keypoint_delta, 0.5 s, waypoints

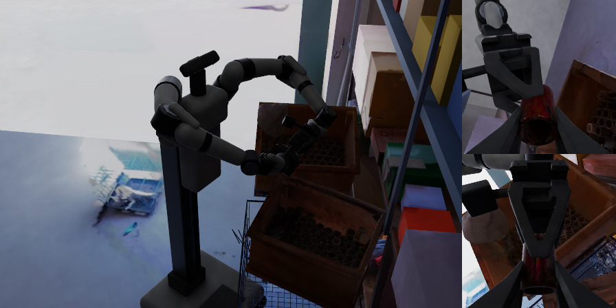R 212 922 1354, 44 23 87, 75 43 -50, 27. L 225 924 1374, -61 14 -78, -25 90 36, 27. Base. Camera 2114, 0 56 83, 100 0 0

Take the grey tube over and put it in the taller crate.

R500499500478488514522513485 L500500499500491499495508505 B500500500
